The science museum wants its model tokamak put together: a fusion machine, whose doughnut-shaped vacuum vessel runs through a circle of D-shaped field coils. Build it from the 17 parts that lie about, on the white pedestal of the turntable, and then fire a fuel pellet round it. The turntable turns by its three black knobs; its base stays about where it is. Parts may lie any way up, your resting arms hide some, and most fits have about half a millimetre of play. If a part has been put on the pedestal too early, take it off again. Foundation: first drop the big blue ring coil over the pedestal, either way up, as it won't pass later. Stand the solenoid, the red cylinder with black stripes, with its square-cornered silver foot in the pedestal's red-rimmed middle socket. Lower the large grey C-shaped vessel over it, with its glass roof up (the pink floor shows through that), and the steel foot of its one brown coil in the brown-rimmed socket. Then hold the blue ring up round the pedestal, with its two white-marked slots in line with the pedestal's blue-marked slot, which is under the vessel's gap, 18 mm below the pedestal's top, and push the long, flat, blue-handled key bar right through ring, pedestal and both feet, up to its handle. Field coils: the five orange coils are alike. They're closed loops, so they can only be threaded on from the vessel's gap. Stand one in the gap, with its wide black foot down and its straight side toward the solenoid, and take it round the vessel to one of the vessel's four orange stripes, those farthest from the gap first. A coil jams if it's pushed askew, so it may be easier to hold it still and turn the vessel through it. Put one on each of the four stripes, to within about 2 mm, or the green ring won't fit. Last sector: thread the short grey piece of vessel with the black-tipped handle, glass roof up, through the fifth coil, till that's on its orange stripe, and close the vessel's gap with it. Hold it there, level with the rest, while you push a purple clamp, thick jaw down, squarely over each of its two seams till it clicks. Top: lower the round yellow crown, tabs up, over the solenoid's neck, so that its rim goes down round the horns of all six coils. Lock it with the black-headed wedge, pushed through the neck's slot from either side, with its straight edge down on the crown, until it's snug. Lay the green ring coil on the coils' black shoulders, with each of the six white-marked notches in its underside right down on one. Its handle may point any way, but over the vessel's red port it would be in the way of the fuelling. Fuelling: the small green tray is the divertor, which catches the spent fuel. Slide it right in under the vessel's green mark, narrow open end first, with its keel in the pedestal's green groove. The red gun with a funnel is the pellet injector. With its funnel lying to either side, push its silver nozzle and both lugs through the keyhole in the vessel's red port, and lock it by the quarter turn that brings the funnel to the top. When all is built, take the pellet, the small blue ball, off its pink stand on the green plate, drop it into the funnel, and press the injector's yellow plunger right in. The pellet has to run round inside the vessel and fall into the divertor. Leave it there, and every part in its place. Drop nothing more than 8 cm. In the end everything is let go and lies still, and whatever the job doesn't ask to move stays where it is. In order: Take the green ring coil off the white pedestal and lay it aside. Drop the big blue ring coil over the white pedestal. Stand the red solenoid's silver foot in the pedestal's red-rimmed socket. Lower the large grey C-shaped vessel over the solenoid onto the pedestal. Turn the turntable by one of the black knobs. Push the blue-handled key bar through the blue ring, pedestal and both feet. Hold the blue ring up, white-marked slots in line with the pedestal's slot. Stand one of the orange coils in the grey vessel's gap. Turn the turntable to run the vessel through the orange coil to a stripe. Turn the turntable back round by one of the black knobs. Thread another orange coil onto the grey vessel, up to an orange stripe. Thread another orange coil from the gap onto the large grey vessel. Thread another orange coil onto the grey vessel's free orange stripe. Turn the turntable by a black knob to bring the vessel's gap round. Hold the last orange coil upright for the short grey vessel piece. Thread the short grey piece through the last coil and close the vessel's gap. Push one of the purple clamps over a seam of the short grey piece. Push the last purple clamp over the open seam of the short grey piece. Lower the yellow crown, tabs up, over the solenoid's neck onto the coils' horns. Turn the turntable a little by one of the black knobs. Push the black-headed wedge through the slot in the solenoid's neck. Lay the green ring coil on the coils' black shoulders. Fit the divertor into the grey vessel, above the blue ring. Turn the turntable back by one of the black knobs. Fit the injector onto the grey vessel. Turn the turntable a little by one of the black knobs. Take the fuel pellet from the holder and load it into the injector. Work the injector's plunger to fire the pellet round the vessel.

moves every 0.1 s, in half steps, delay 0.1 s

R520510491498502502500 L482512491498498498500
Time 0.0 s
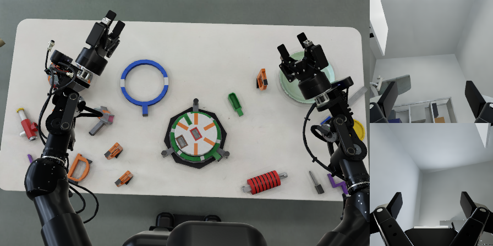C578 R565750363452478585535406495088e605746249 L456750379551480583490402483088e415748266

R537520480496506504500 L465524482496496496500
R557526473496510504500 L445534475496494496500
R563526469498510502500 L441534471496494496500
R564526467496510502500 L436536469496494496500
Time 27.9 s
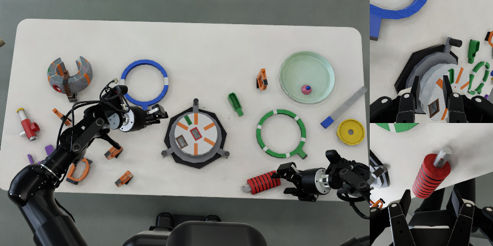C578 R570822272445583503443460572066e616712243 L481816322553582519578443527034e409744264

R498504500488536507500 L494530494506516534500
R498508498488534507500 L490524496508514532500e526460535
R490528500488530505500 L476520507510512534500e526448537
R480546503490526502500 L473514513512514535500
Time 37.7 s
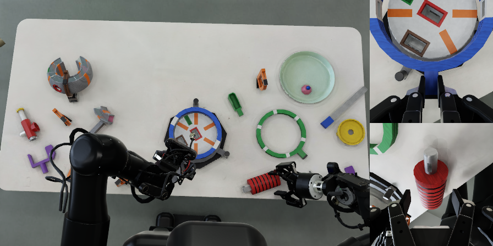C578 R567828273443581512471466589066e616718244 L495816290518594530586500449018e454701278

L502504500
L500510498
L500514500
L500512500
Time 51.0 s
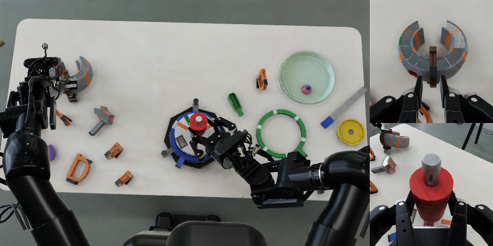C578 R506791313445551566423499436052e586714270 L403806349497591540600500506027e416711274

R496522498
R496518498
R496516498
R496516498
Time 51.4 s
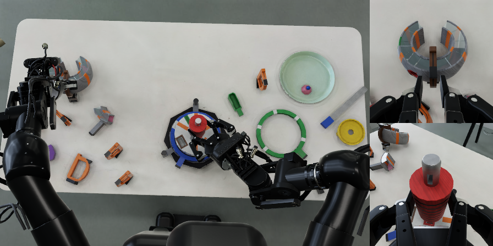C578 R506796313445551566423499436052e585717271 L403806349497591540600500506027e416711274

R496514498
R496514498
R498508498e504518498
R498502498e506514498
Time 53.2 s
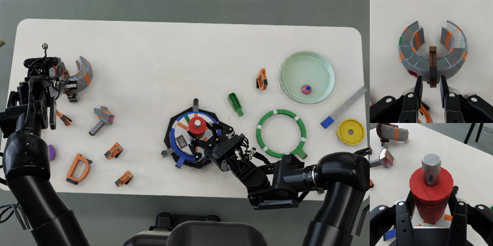C578 R506800313445551567423499437052e586723271 L403806349497591540600500506027e416711274

R496518496
R496518496
R498522496
R500520498e506524494
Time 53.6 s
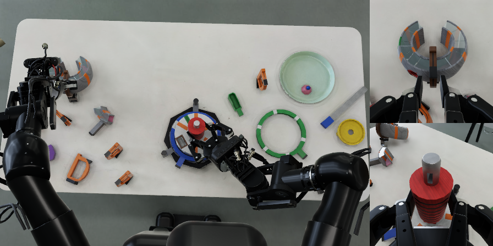C578 R505803312445551566423499437052e585726271 L403806349497591540600500506027e416711274

R500518498e508524494
R500512498
R500516496
R502520496
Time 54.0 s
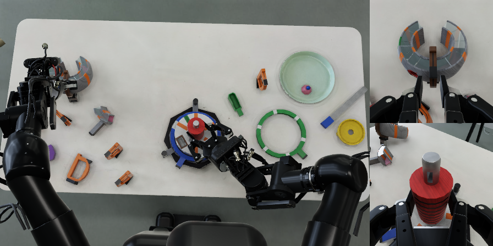C578 R505804313444549567423499436052e586729270 L403806349497591540600500506027e416711274

R502520494
R500500500500500500490
hold
hold
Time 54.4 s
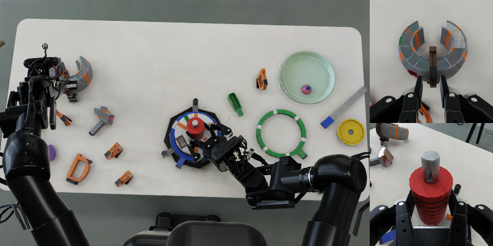C578 R504804313444549567423499436052e586729270 L403806349497591540600500506027e416711274

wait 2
R500504498
R502506498502500502490
R502508498
R502508498
R502510498e512520491
R502512496500500500490e513524489
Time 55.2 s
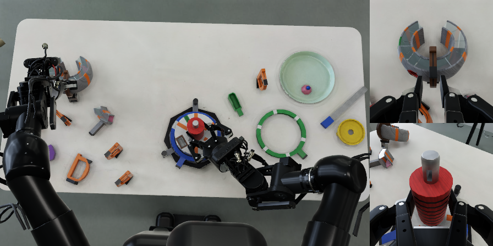C578 R504804313443547568423499436052e586731269 L403806349497591540600500506026e416711274

R500500500
R500500500500500500490
hold
hold
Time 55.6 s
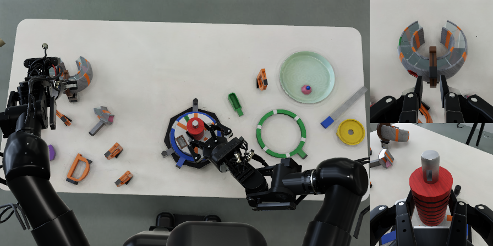C578 R504804313443546568423499436052e588732268 L403806349497591540600500506026e416711274

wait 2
R500496500
R500492500
R502492498504500504490
R504494496506500510490
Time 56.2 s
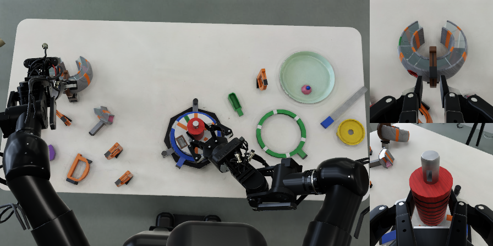C578 R505804313443546568423499436052e588732268 L403806349497591540600500506026e416711274

R504498496504500508490e517522485
Re513514489
hold
hold
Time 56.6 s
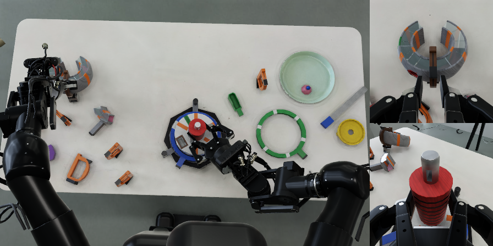C578 R505803312441542569423498436052e590735266 L403806349497591540600500506026e416711274

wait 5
R498500500498500498490e513512489
Re515514487
R500504500
R500510500
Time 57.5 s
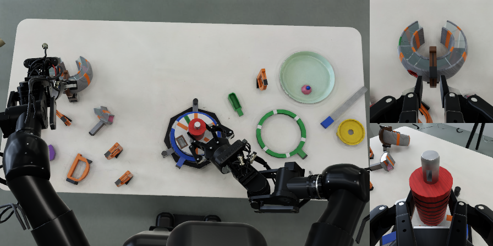C578 R505804312442543569423497436052e592737265 L403806349497591540600500506026e416711274

R498514500
R498514500
R498514500
R498514500e507524486
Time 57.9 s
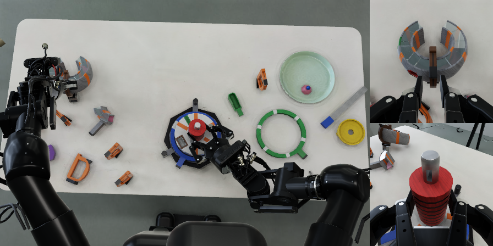C578 R505806312441543569423497436052e591738265 L403806349497591540600500506026e416711274

R500510500e509520488
R500504500
hold
hold
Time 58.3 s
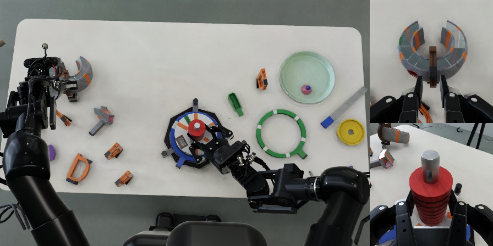C578 R505807312441543569423498436052e592740264 L403806349497591540600500506026e416711274

R500502500500500500514
R500502500500500500509
R500500500500500500507
hold
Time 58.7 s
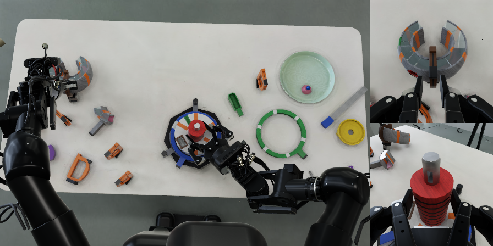C578 R505807312441542569423497436060e592741263 L403806349497591540600500506026e416711274

hold
hold
R511494487
R521486477
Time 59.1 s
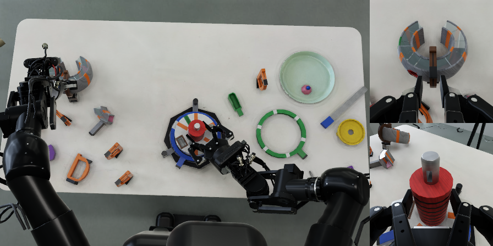C578 R505806311441542569423498436060e593740263 L403806349497591540600500506026e416711274

R527484471
R529482471
R517488483e529502479 L500516504
R506496496e519512481 L500530510
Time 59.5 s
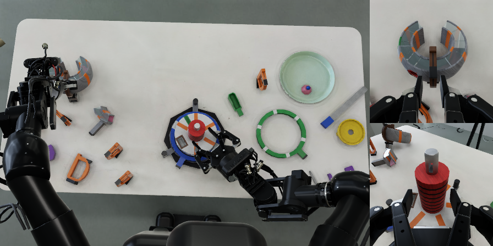C578 R510803306441543569423498436060e598739260 L403807349497591541600501506026e416713275

L502536510
L502534510
L502526508
L502520506
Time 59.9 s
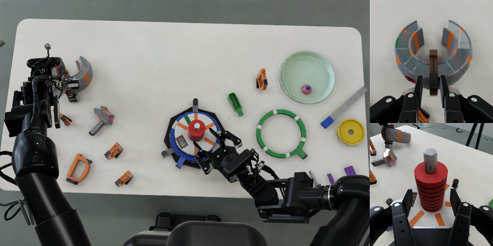C578 R510803306441543569423498436060e599740258 L403813351497591540600501506026e418719276

Re509510488 L500512504
Re509510488 L502506500
L502502500498498500474
L502500500500498500474
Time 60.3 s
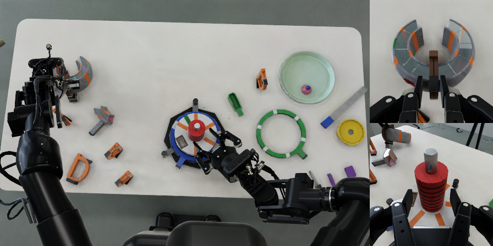C578 R510803306441542569423497436060e600741257 L403814352497592540600500507015e418722276

L498502500500500502486
L500502500500500500488
L500502500500500500488
L500502498500500500488
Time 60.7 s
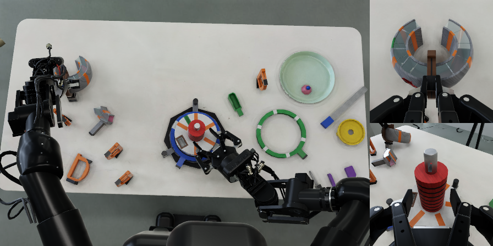C578 R510803306441543569423497436060e600741257 L403814352497591540600501507013e419722276

L500494498
L500486498
L500486502
Re509512486 L498482506
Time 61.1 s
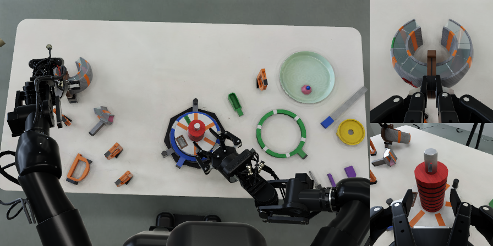C578 R510803306441543569423498436060e600742257 L404814351497592539600500507013e418720276

Re509514484 L498480506
L498476506
L498478504
L496478504
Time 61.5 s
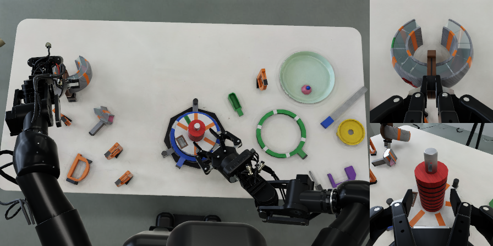C578 R510803306441543569423497436060e601743255 L404811351497592539600500507013e418718276

Re509516482 L496482506
Re509516484 L498488506
R504502502 L498494504
L498494504
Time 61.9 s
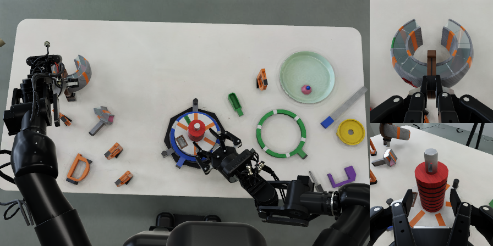C578 R510803306441542569423497436060e602744254 L404809351497592539600500507013e418716276

L496494506
L498492506
L498494504
hold
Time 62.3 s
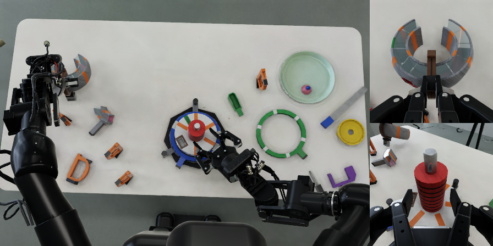C578 R510803306441543569423497436060e602744254 L404809351497592540600500507013e418716276

hold
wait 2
R516496495494502498500 L508484498500504500490
R532492492490506496500 L516470495500506498490
R546502502484512495500 L538460490500510494490
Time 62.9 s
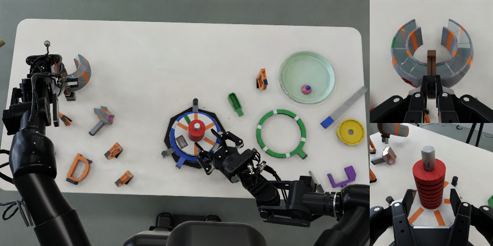C578 R513803305443546568422496438060e604743253 L405806351498592540600500505013e417712275

R555516509480518493500 L553460483500516494490
R541512510486514495500e517498483 L545470486502512494490
R541516510486516497479e515504481 L547472486504514494490
R551526510480520497479 L555472481502518494490
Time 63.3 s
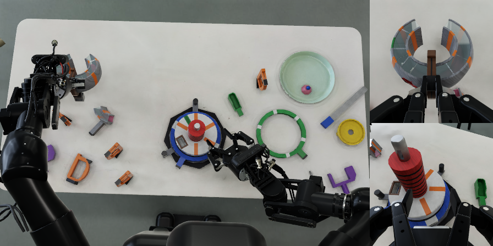C578 R522806307452556568416493446057e607741251 L413800348504591540600497496013e416705273

R543522510484516497487 L551476485502514494490
R545518514486518497500 L549476488504514496490
R555522513484522495500 L557474481504518496490
R545516512488518495500 L551478483504514494490
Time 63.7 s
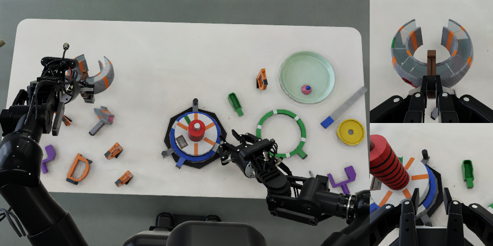C578 R533812309464567565408488462041e609740249 L425795344513590541598494483013e416697270

R545514512490518496500 L551476485506514494490
R555518513488524497500 L559472481506518496490
R547516512490520496500 L551476483504516496490
R544514508490520496500 L551476483506516496490e487486485
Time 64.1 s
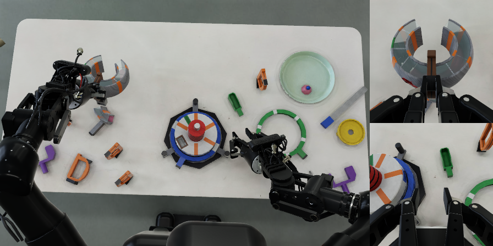C578 R542815311475573564404488476041e610738248 L435790341520588543596492472013e415692268

R557516509488526497500 L559472479508518494490e485484481
R547512510490520496500 L551476483506514494490
R547510510492520496500 L549476482506516496490
R557510511492526496500 L557472477508520496490
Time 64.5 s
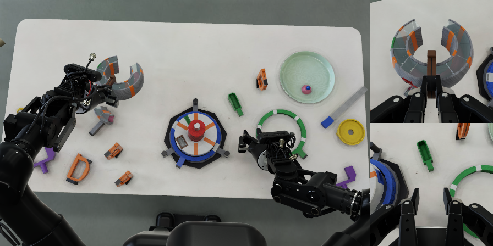C578 R552819312486578560401488493041e609735250 L444786337527586544592491461013e413689265

R549506512494520494500 L551474479506516494490
R547504512496520494500 L549474478508514494490
R555508509494526496500 L557470473510518496490
R544506508496520496500 L549476476506516496490
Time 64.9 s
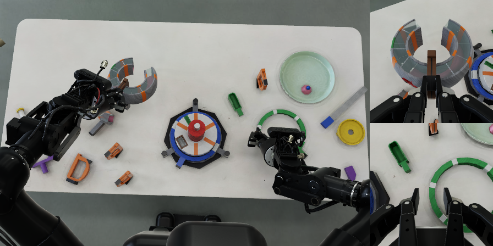C578 R562820314498581558401491509041e608728255 L453781333534583545587491451013e413686262

R544506508498520496500 L547476476508516496490
R554510505496526496500 L555472469510518496490
R544506506496520496500 L549476474508516496490
R544504508498520496500 L545474472508516496490e487496487
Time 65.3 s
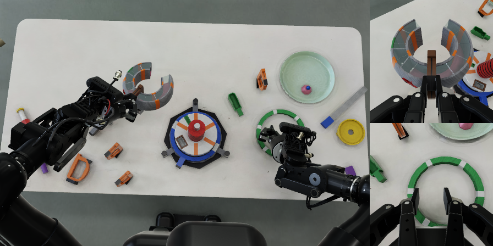C578 R574822315510583554404494527041e606725257 L464775327543579545579492439013e412684259

R554506505498528496500 L550472464510518494490e485496485
R544504504500522496500 L545476470508516494490
R542502506500520496500 L542480468508516496490
R556504503500526496500 L550476462510520496490
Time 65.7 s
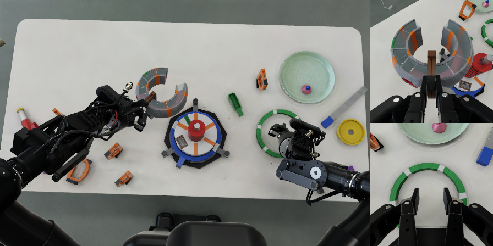C578 R583823316520583551409496542041e604723259 L472772322549575544572493431013e410683257

R546502504502522496500 L544480466508516496490
R546502502502522496500e485490513 L542480464508516494490
R554502503502526496500e483490515 L548480454510520494490
R546500508502520494500 L540484460508516496490
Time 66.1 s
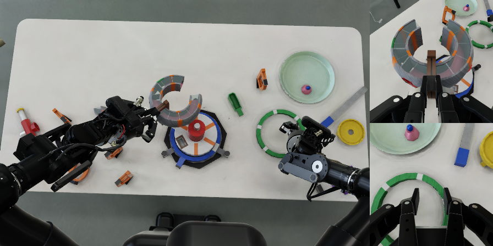C578 R596824316533582546420499560041e603722260 L482767313558570542561496421013e409681255

R544502508502520494500 L538494458508516496490
R556506503504528494500 L544498450510520494490
R546506502504522496500 L536502454506516494490
R540524508502514498500e477508517 L519528473502508496490
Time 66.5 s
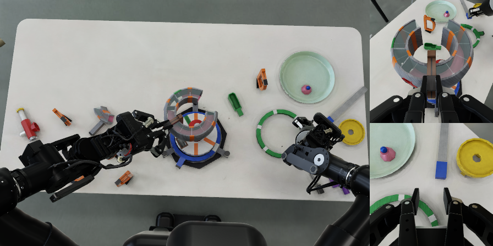C578 R606824317543580542430500572041e601724262 L489766304565565539552499414013e409682256

R545540516504514498500e467522524 L511550481502504498490
R543534520504510494500 L507556480e504534532
R518520509 L503562484e504540536
R502508500 L502562492
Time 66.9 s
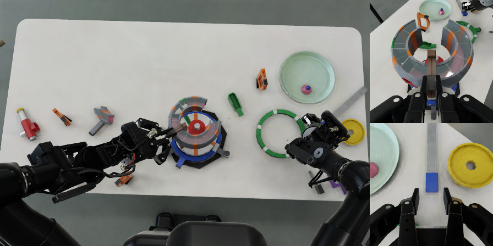C578 R613830320548578540436500576041e597727264 L490774302566564539550501413013e410686260

R496502498e485492513 L500558494
R496502498e481488515 L502534496
R496498504 L502528496
L502528498
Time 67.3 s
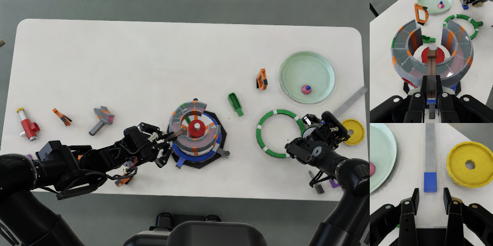C578 R613831320548578540436500577041e596726265 L491783302566564539550500413013e412692265

L500530498
L502524498
Re481488513 L502520498
Re479488513 L502518496
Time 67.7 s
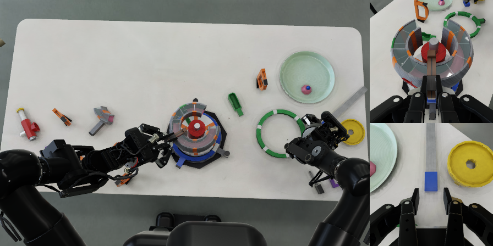C578 R613831319547579540436500577041e595726266 L491788302566564538550500413013e414695268

R500496504 L500516498
L500516498
L502516498
L502510498
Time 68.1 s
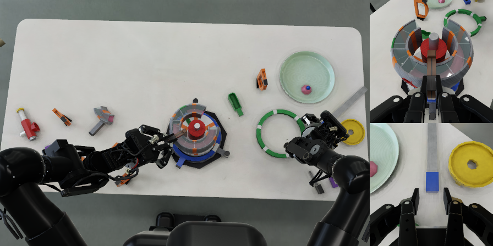C578 R613831320548578540436500577041e593725267 L491791302566564538550500414013e414697270

Re488494507 L502504498
Re488496507
hold
hold
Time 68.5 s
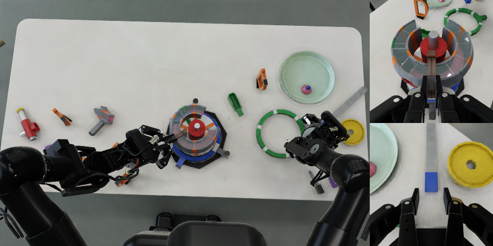C578 R613831320548578540436500576041e592724268 L490792302566564538550500414013e415698270

hold
hold
hold
hold
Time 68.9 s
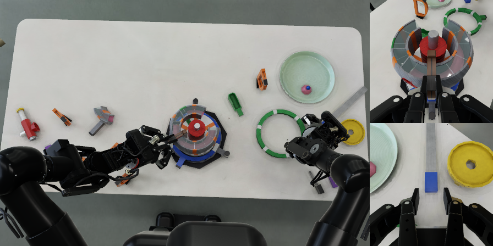C578 R613831320548578540436500577041e592724268 L491792302566564538550500413013e415698270

hold
hold
L504504500
L506506502
L506506504
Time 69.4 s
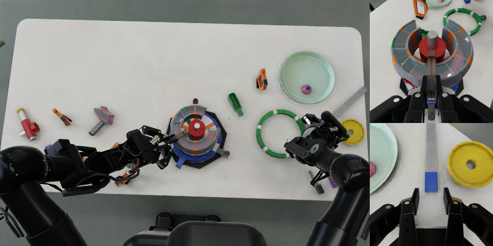C578 R613831320548578540436500577041e592724268 L491792302567564538550500413013e415698271

L506504506
L504504504
L500506500
L500510500
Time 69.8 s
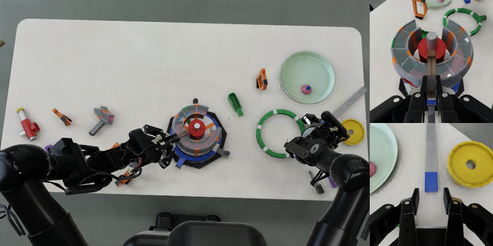C578 R613831320548578540436500577041e592724268 L492793302567564538550500413013e416699271

L500514500
L498516500
L498518500
L498518500
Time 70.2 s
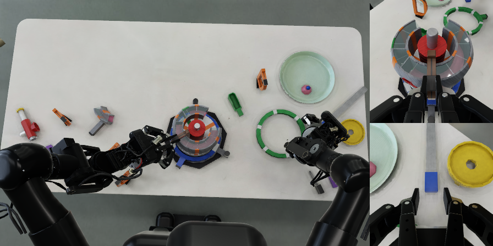C578 R613831320548578540436500577041e592724268 L492796302567564538550500413013e417702273

L498518498
L498518498
L498518498
L500512500
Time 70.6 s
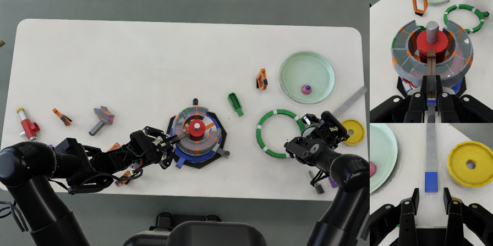C578 R613831320548578540436500577041e592724268 L492799302567564538550500413013e418704274

L498512500
L498514500
L498512498
L498506498
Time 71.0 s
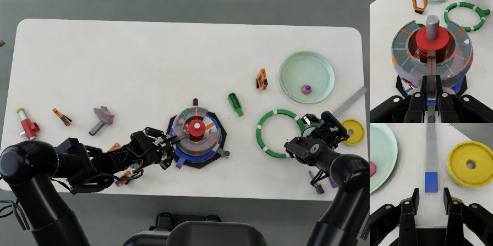C578 R613831320548578540436500577041e592724268 L493801302567564538550500413013e418705274

L498504498
L498504498
L498504498
L498504498
L498504498
L498504498
L498504498
L496504498
L496502498
L496502498500500502514
L496502498500500502509
L496502498500502502506
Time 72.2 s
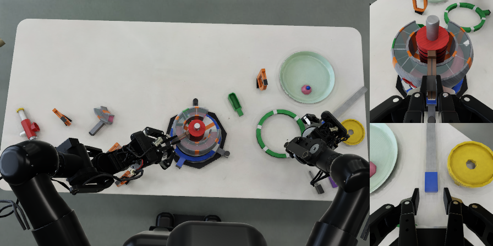C578 R613831320548578540436500577041e592724268 L492801302567564539550500413022e418706274

hold
hold
hold
L488490495
L475478487
